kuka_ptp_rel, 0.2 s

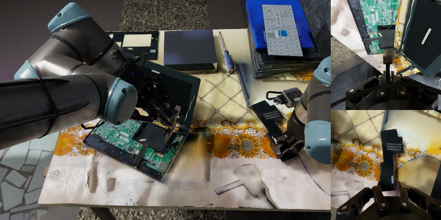R joints 72 -90 143 -143 -90 -215, 363 -279 25, 0 0 -100, 30 -96 0, 55. L joints 61 -86 125 -135 -131 89, 379 45 163, -24 -61 -75, 88 -47 10, 19. Camera 1 4 716, 59 7 -81, 4 -100 -6

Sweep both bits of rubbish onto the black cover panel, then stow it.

R: PTP_REL {A1 7.98, A2 -2.49, A3 2.50, A4 -0.06, A5 0.01, A6 -6.26}
R: GRIP(14.8)
L: GRIP(0.0)
